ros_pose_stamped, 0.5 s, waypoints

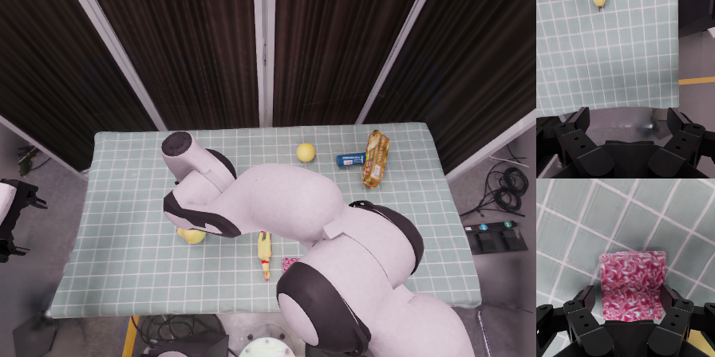R 501 227 20, -1 0 -100, -85 -53 1, 72. L 310 498 308, 1 1 -100, -100 2 -1, 85. Camera 193 8 889, 41 3 -91, 7 -100 0
right_pose: {position: {x: 0.5014, y: 0.2272, z: 0.0196}, orientation: {x: 0.875, y: -0.484, z: -0.002, w: 0.004}}
right_gripper: {position: 0.0719}
left_pose: {position: {x: 0.3097, y: 0.4978, z: 0.3081}, orientation: {x: -0.701, y: 0.714, z: -0.002, w: 0.006}}
left_gripper: {position: 0.0849}

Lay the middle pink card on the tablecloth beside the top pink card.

right_pose: {position: {x: 0.5028, y: 0.2275, z: 0.0167}, orientation: {x: 0.874, y: -0.485, z: -0.001, w: 0.004}}
right_gripper: {position: 0.0722}
left_pose: {position: {x: 0.3097, y: 0.4981, z: 0.3078}, orientation: {x: -0.700, y: 0.714, z: -0.002, w: 0.006}}
